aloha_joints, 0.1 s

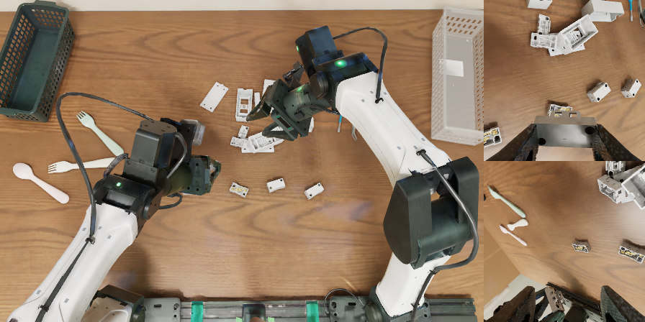R joints 20 112 93 -57 -42 47, 361 -9 164, -5 68 -73, -41 -68 -61, 45. L joints -20 70 43 -26 22 -17, 277 91 144, 41 -52 -75, -26 -85 46, 36. Camera 26 34 899, 33 -1 -94, -1 -100 1
[-0.347, 1.229, 0.752, -0.453, 0.377, -0.299, 0.39, 0.343, 1.952, 1.618, -0.990, -0.730, 0.824, 0.49]

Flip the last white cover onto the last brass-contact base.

[-0.372, 1.329, 0.856, -0.609, 0.244, -0.276, 0.34, 0.412, 2.049, 1.754, -1.040, -0.483, 0.837, 0.46]
